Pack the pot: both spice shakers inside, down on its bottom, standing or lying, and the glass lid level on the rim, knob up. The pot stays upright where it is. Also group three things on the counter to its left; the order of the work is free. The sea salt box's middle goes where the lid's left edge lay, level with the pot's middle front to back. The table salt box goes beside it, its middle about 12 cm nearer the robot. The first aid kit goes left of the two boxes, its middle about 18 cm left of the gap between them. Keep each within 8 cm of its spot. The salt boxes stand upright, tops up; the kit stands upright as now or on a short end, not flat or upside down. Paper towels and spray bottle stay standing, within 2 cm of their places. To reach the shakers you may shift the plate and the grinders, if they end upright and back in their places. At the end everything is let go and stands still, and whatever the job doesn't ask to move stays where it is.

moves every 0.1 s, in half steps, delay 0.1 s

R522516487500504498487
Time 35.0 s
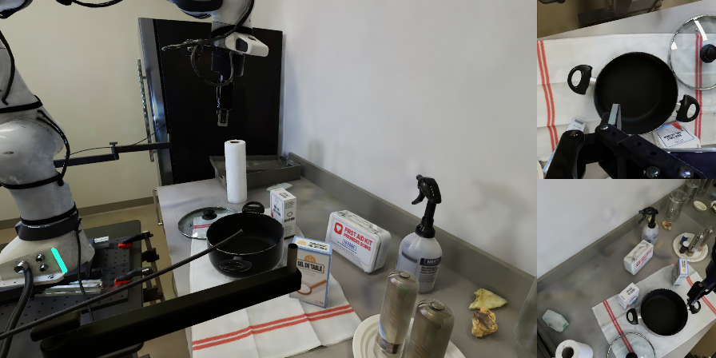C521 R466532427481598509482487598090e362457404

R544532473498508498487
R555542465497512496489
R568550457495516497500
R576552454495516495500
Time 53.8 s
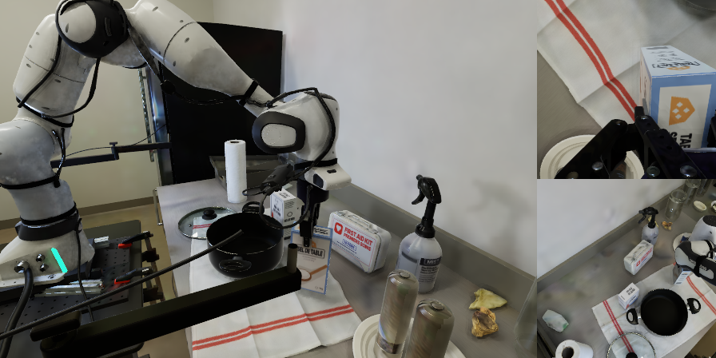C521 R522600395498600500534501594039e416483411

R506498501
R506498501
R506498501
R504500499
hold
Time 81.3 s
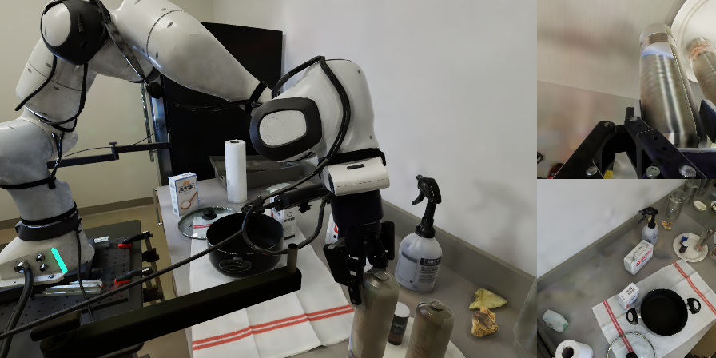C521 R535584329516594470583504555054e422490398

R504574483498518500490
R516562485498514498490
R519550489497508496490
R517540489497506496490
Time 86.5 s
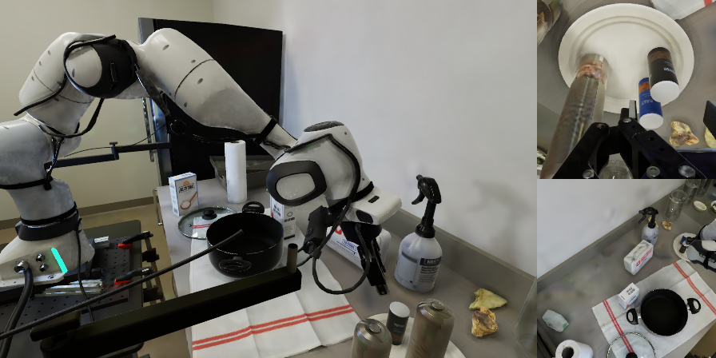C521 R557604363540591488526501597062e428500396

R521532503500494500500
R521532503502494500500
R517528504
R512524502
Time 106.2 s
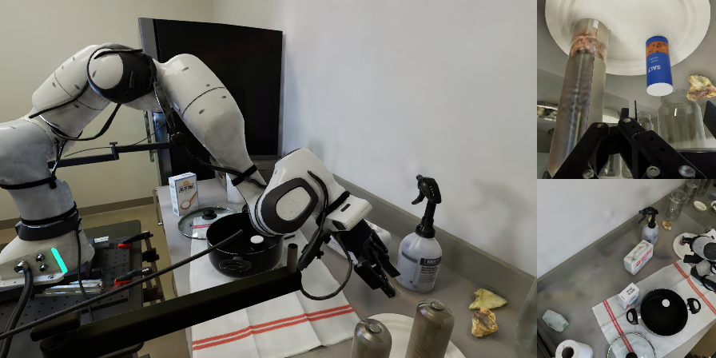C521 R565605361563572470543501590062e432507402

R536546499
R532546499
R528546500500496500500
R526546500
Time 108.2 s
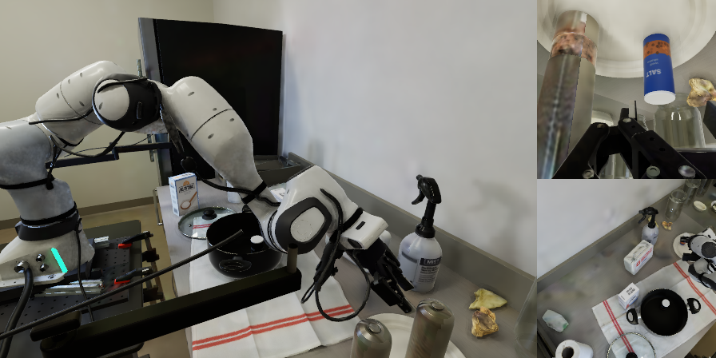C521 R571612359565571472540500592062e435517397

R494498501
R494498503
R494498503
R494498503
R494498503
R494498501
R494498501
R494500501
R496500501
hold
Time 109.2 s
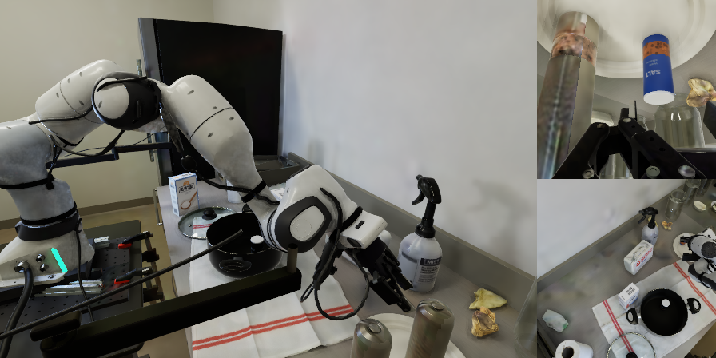C521 R571612360564571472540500592062e434516397

hold
hold
hold
R519516489
R538530482
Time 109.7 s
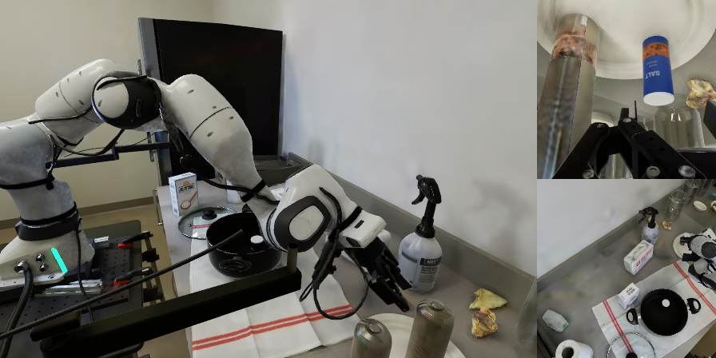C521 R570612359563572471541501591062e435518397

R553544478
R569554475
R577562472499496494500
R578566468499496492500
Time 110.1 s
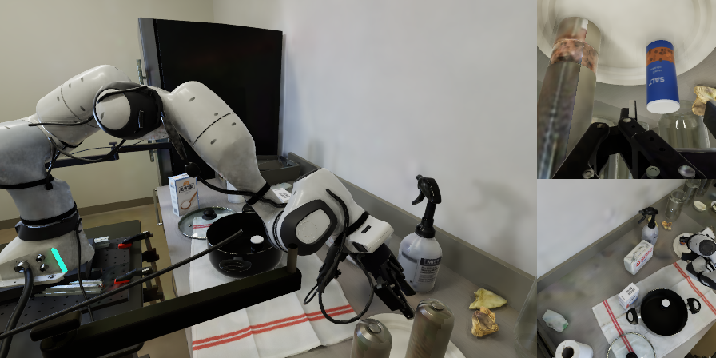C521 R574617358561573470542502591062e436524395

R572560471501496492500
R567554472501498492500
R551536478502498490500
R538522482502498490500
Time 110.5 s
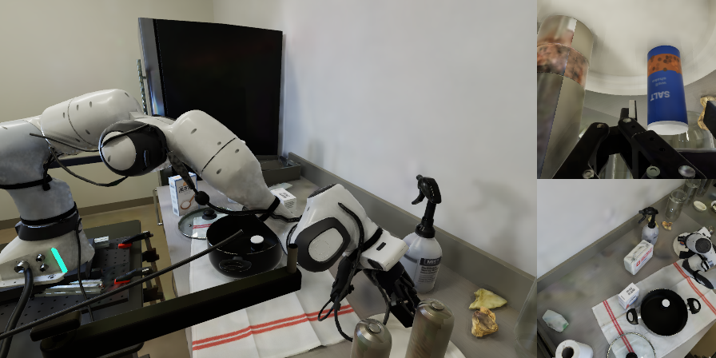C521 R581624356561573470541503591062e437538391

R526512484502498490500
R520506485501498492500
R516504485501498494460
R514504488501498496460
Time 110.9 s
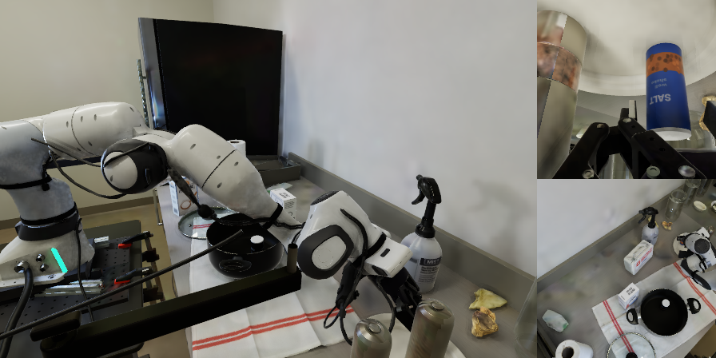C521 R582626355562572470541502591060e436545390

R513502490501498494460
R515494494501498494460
R518484497499498494461
R514482500499500494463
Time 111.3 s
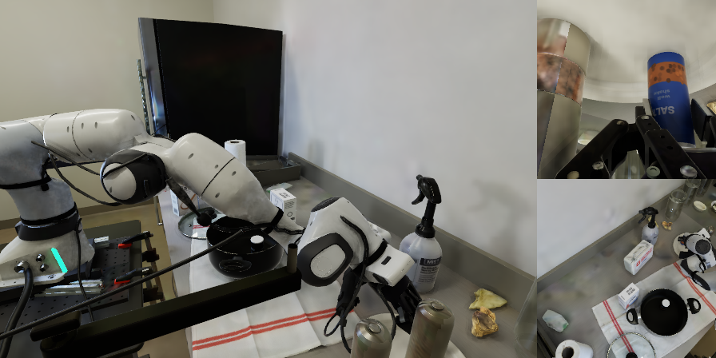C521 R583628353563572471540501591038e436549389

R510474502499500496463
R505466505499500496463
R503452504
R501442506
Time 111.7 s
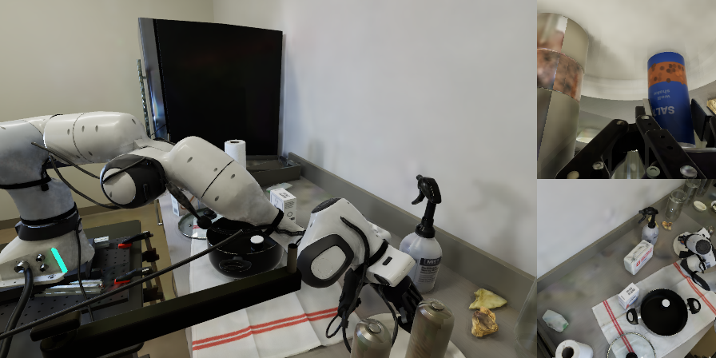C521 R584627353564571471540501591038e435549389

R497428507
R491424509
R485426510
R479432511
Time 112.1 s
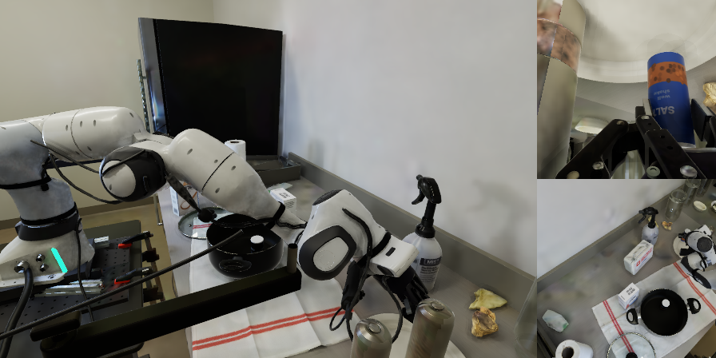C521 R585620354565570472540500592038e436545389

R477448508
R476462504
R476474502
R478478501
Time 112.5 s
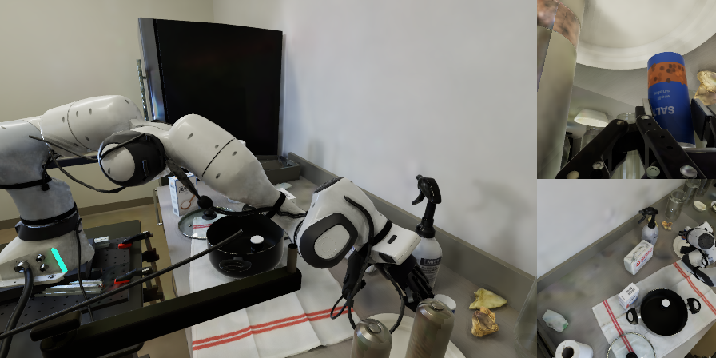C521 R585616355565571472540500592038e436539390

R482478501
R484476502
R482482501
R478496501
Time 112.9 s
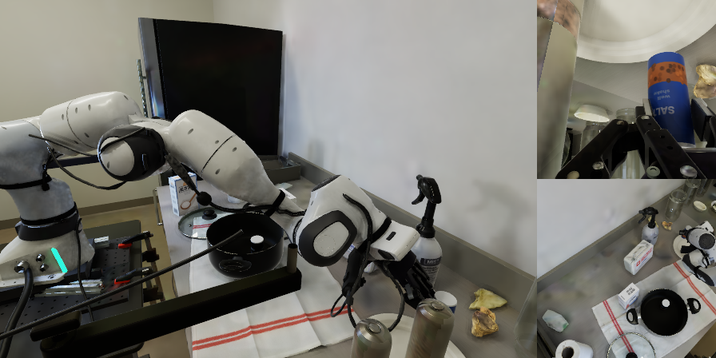C521 R585612355567569472540499592038e436536390

R476514500501502508490
R473532498501502510490
R475542498501500508490
R482538501501500506490
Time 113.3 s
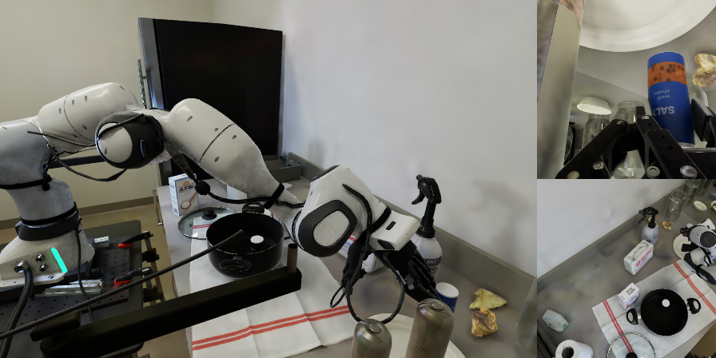C521 R583611355565570471540500591038e436532391

R492524501
R500508500
R506496499
R508494499
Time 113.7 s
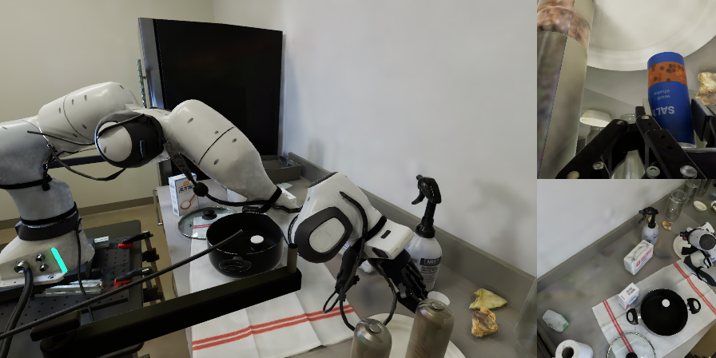C521 R581614355564571471541501591038e436531391

R508494499
R508496499
R506496499
R506496499
R506498499
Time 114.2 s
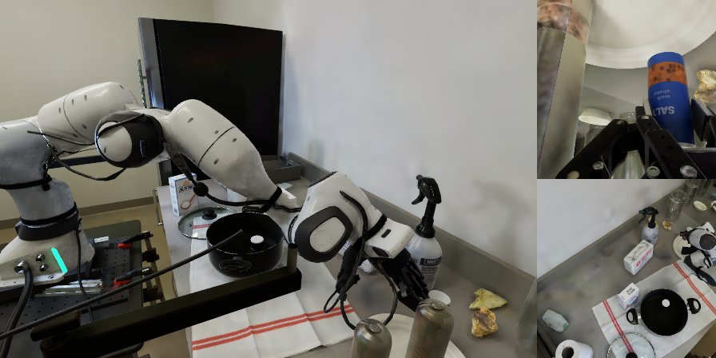C521 R582613355564571471540500591038e436531391

R504500499
R502504498
R502506498
R502506498
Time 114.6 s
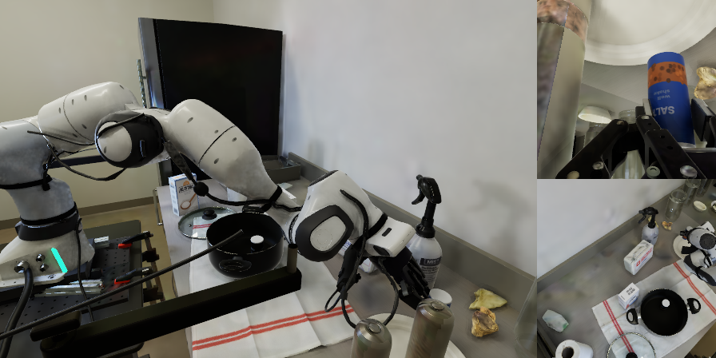C521 R582613355565571471540500592038e436530392

R477486522500504502490
R454466545500506502490
R435456566502510502490
R417450577505512505490
R402448573505514507490
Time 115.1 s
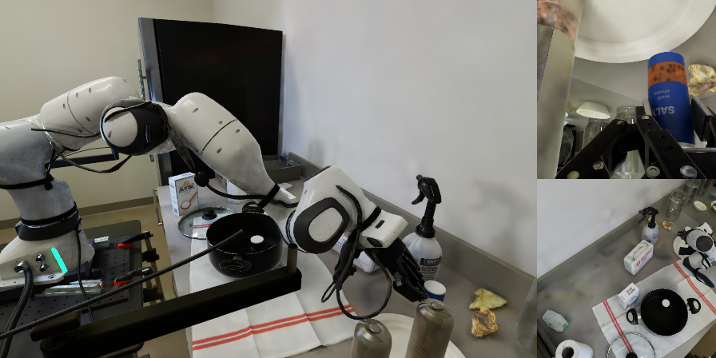C521 R579608364565569469543501590038e436523399

R410460550505512507490
R404466547505514507490
R398470548507514507490
R393470558507516505490
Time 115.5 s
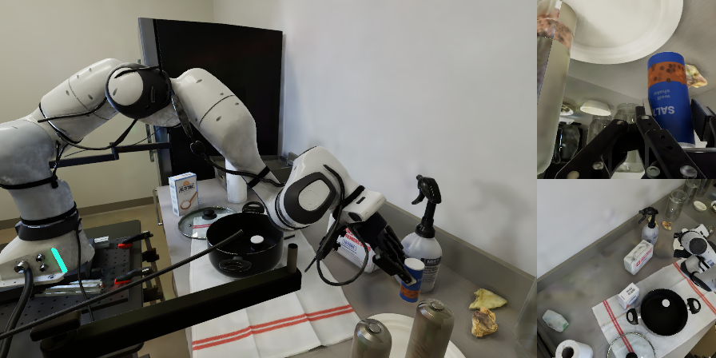C521 R573603370563570465547501588038e434512410

R410478548507512505490
R407476554507512505490
R405476555509514505490
R398472560509516505490
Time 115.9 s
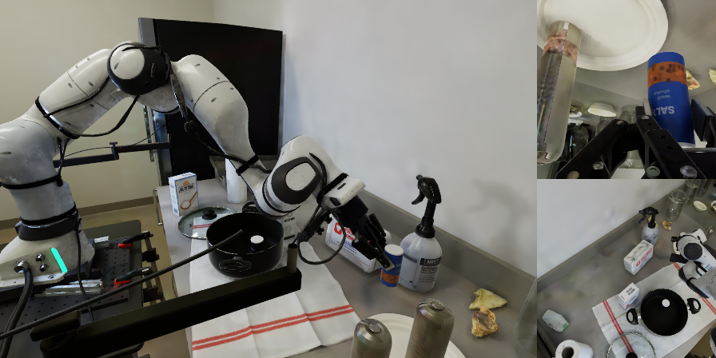C521 R565600378561570462552501586038e429504420

R412478550507512505490
R409480554507514505490
R405482555509516507490
R398480560509520507490
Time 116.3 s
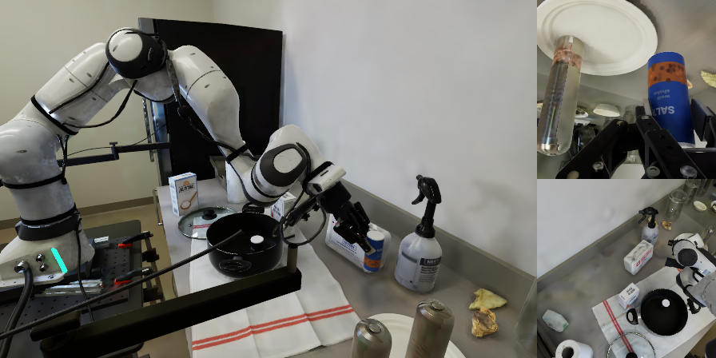C521 R557596386559570460555500583038e424498429

R412486548507516507490
R408486550507518509490
R404488551507518509490
R399486558507520509490
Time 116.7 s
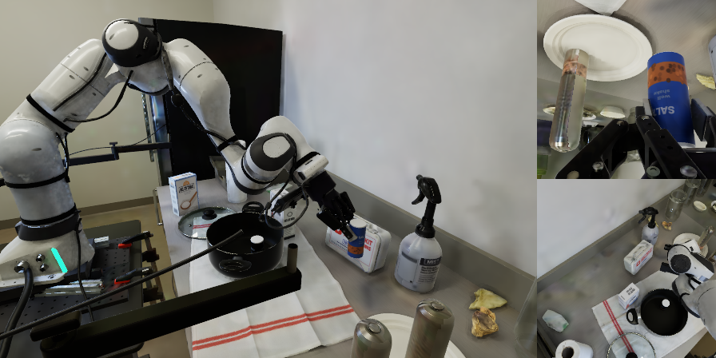C521 R549593394556571457560500580038e417493438

R412490546507518507490
R408492550509518507490
R405494553509518507490
R399492558509520509490
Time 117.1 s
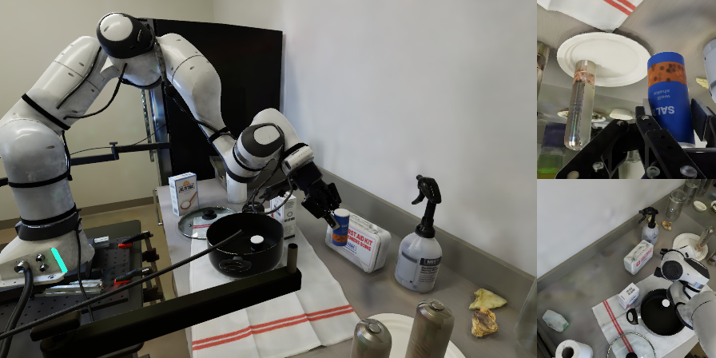C521 R540590403553571454566500575038e409489445

R414496545509516509490
R410498550509518509490
R406498550509518509490
R399498558507520509490
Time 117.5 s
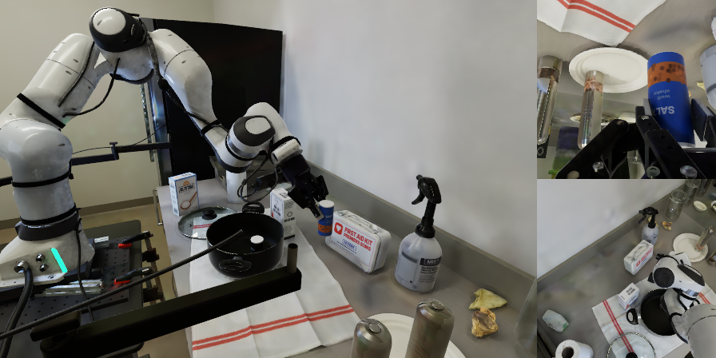C521 R532588411549572451571499570038e401485450

R414502547507516509490
R411506552509516509490
R406508550509518509490
R399508556509520509490
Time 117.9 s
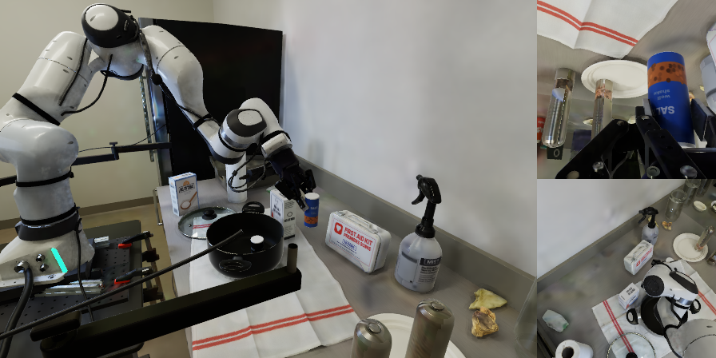C521 R525587419546572449575499566038e395483454

R413510543509516509490
R410514548509516509490
R406518546509516509490
R399520554507518509490
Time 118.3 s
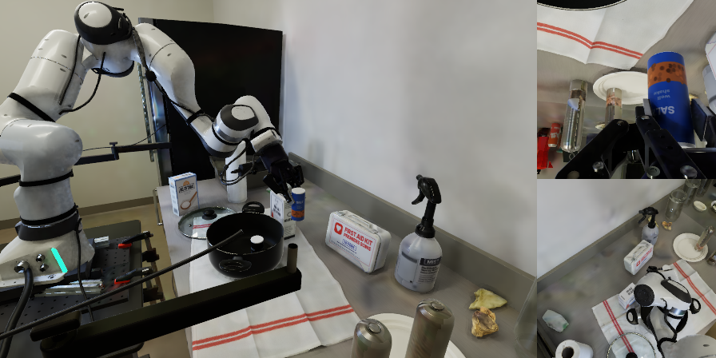C521 R517587427543573446579499561038e388481457

R413518541507514509490
R411524544507516509490
R407530542509516509490
R398534546509518509490
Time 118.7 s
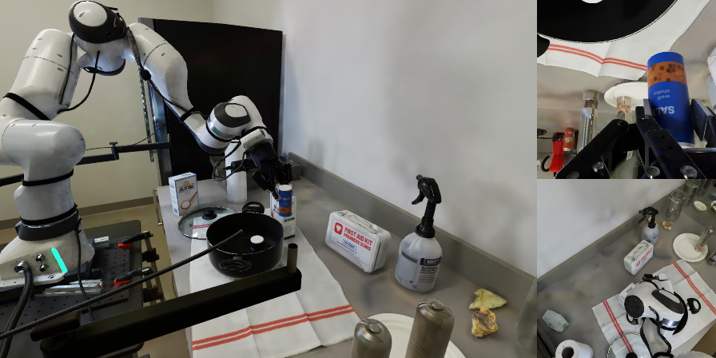C521 R508588435540573444582498557038e382481459

R412530535507514509490
R409540530508514511490
R407548524508516511490
R401560525508518511490
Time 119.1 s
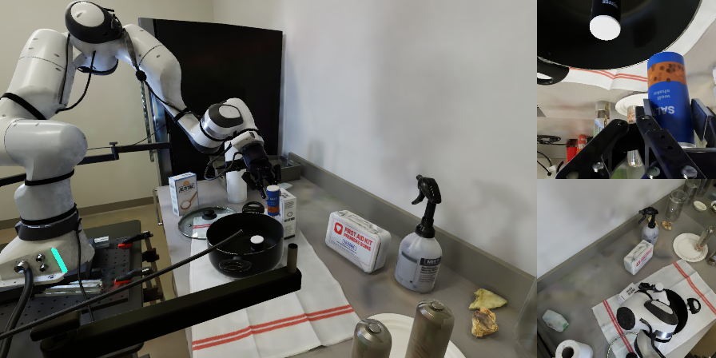C521 R500592441537574443585498552038e377480461

R416552519507514509490
R419564512505514509490
R421576500505514509490
R418590492505516509490
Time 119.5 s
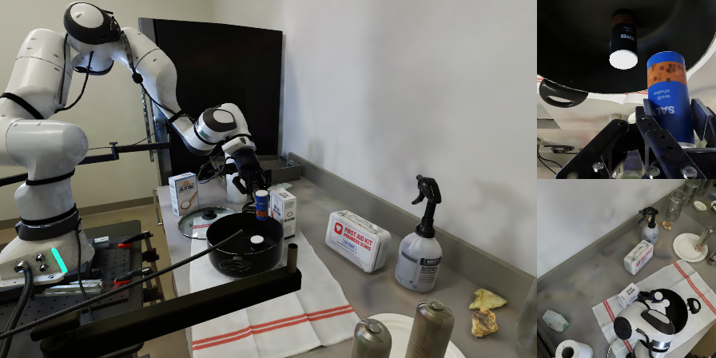C521 R491598444533576443588498548038e375481463

R432574490503514508490
R443578484503512506490
R453580481503510506490
R457582480505508505490
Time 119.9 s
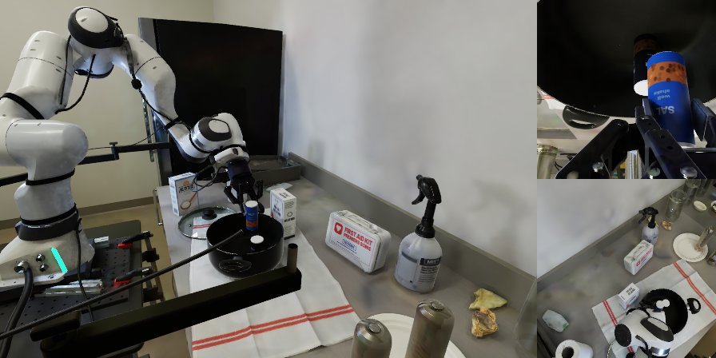C521 R484607443528576441590499543038e375484465

R461578480505508505490
R467570483505506503490
R472562488505504503490
R476554491505502503490
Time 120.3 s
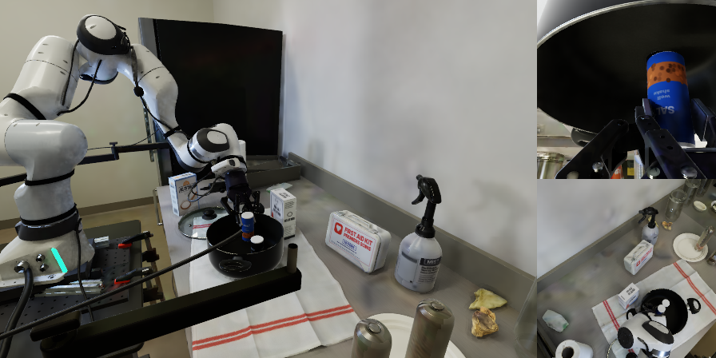C521 R481616441527576441591500541038e376487468

R477548493505502503490
R479542493505504503490
R479540493505504505490
R479540493505504505490
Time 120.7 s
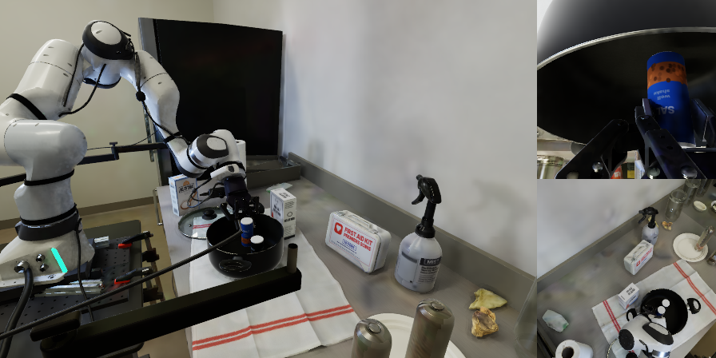C521 R481620440527576441591500541038e378490470

R481540495505504505490
R481534497505502503490
R484526498505502503490
R484522498505502503490
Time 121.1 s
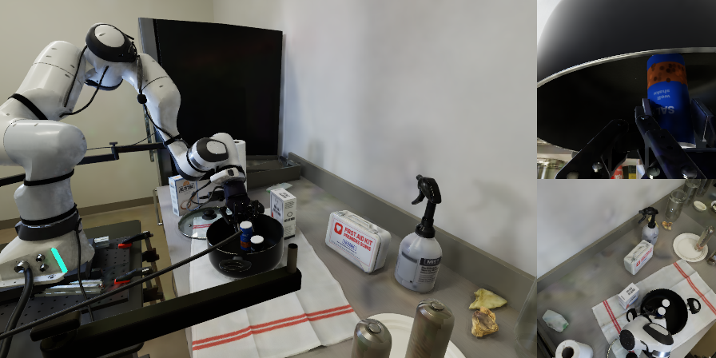C521 R480622440527576441591500541038e378491471

R484518498505504503490
R484518498505504503490
R484518498505504503490
R486516498505502503490
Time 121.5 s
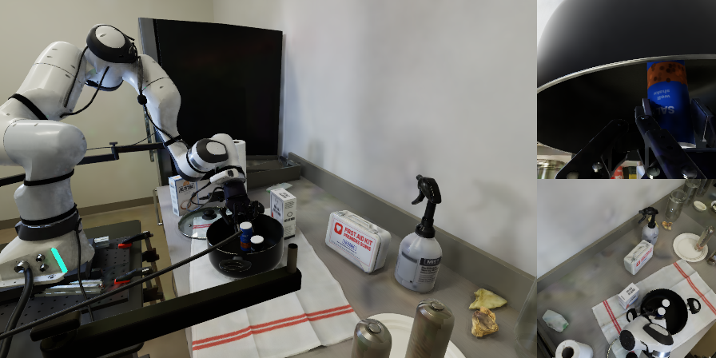C521 R480623440526576441591500541038e379492471

R487510496
R491506495
R493502497
R496500501
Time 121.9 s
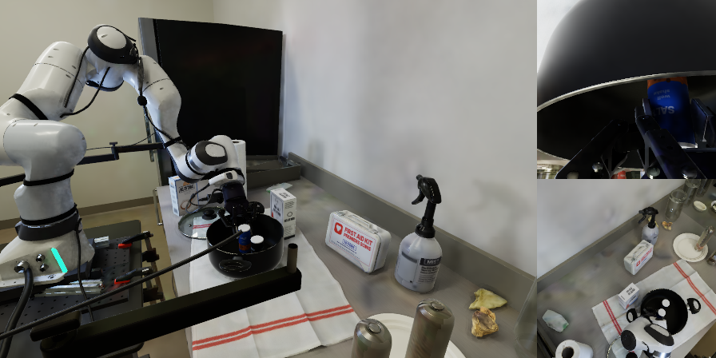C521 R478625440526577442592500540038e379492471

hold
hold
hold
hold
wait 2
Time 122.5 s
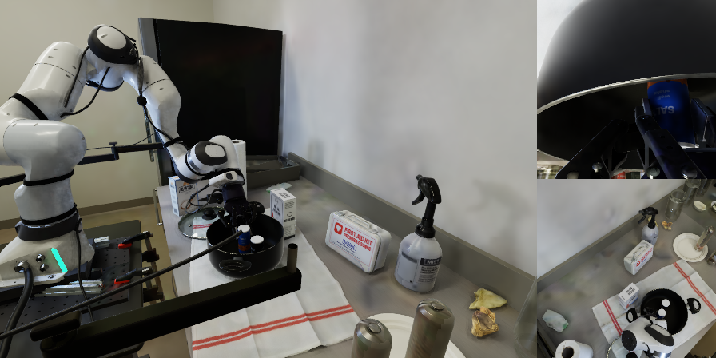C521 R478625440525577442592500540038e379492471

hold
hold
hold
hold
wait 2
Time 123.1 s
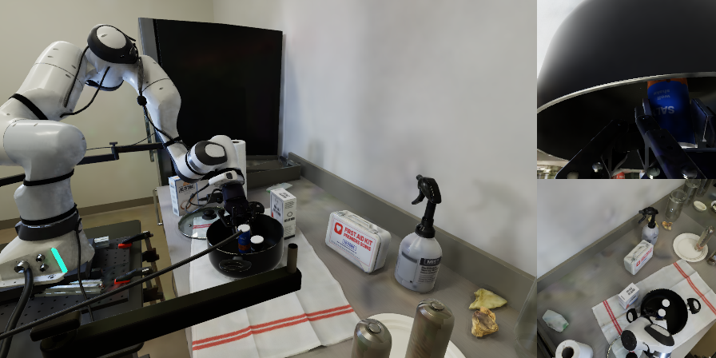C521 R478625440526578442591500540038e379492471

hold
R497500496
hold
hold
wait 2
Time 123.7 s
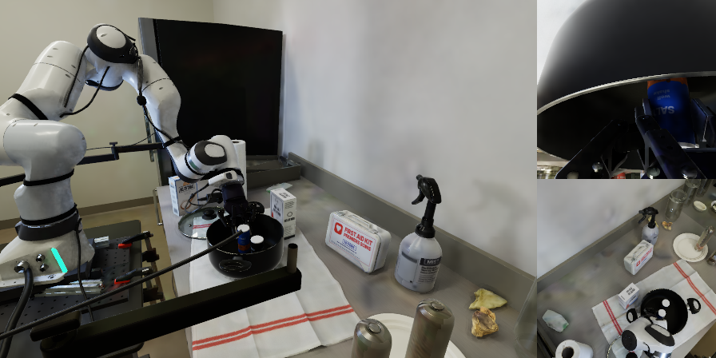C521 R478625440525578442592500540038e379492470

hold
R502498500500500500523
R502496500500500500523
R502496500500500500523
R502496500500500500517
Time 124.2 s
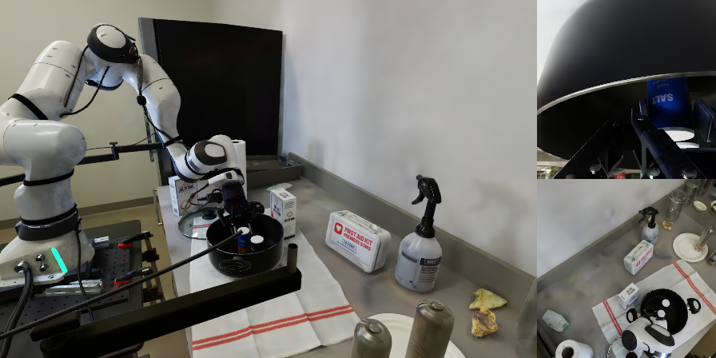C521 R478625440525578443592500540053e379491470

R500462502498500500507
R499428504
R507398477500500502500
R511380454
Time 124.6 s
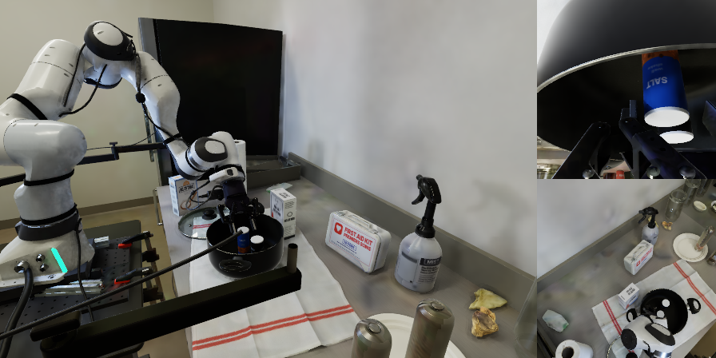C521 R481616439526578443591499541061e377486466

R521382424505498505500
R526390405507498507500
R526412407509498509500
R526432417509496507500
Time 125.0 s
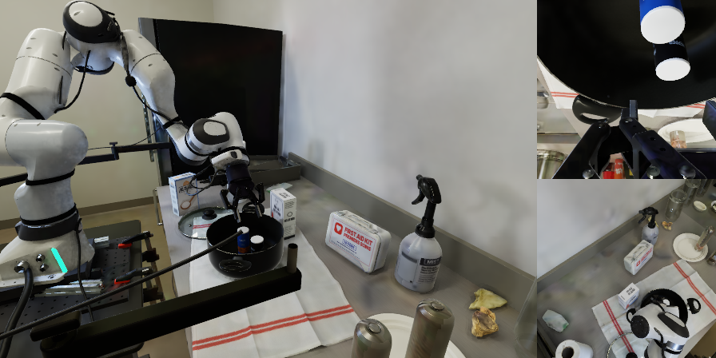C521 R485601427525579445591500541061e376478458

R530446429507496507500
R524464456505496503500
R530468455504496501529
R539466448504494501529
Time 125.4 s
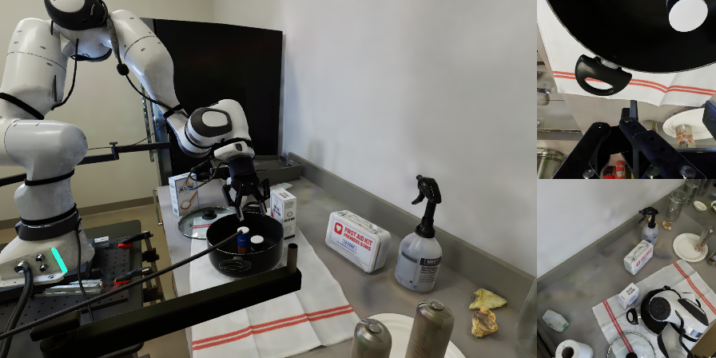C521 R488595417522583449591501541063e379472449

R549462434504494499527
R545466451502494498517
R551464448504494497507
R554462445504494497500
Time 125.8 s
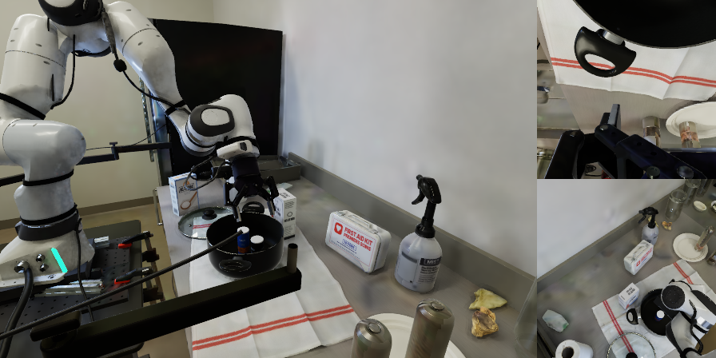C521 R491593407520585451591502542090e383470443

R561460434504494499500
R553466452502494498500
R555466451504494497500
R557468451504494499500
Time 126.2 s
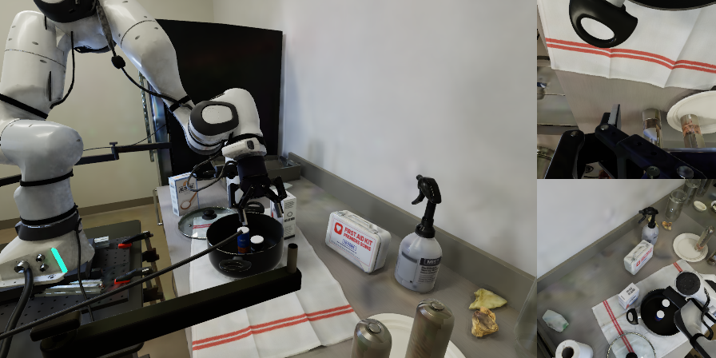C521 R496589397520586454591502542090e386469437

R562468440504494499500
R554472454
R553472452504496499500
R555474449504496499500
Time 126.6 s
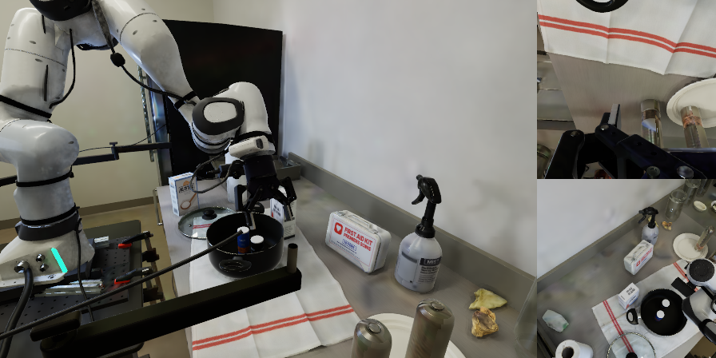C521 R501586387520588456590502544090e390468431

R562474440506496499500
R552478454
R551478450502496500500
R553480448504496501500
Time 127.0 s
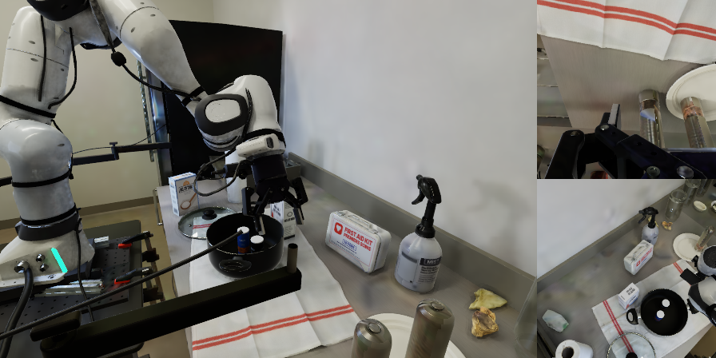C521 R507583377520589459589501545090e394468426

R558482439505494503500
R547486452
R549488446501498504500
R549494446501498506500
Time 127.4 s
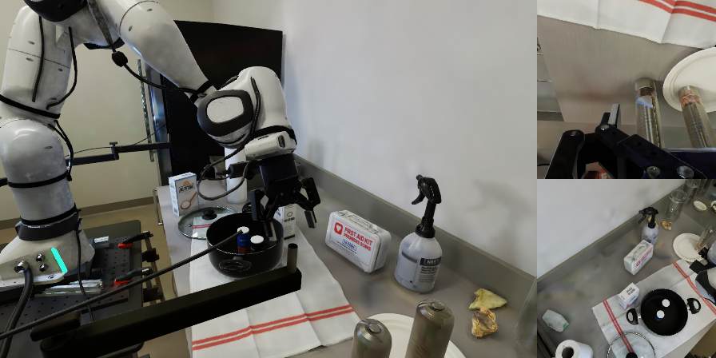C521 R512580367521590463588498547090e398469421

R555496437501498508500
R547502448499498508500
R550508442499500508500
R554516439499500508500
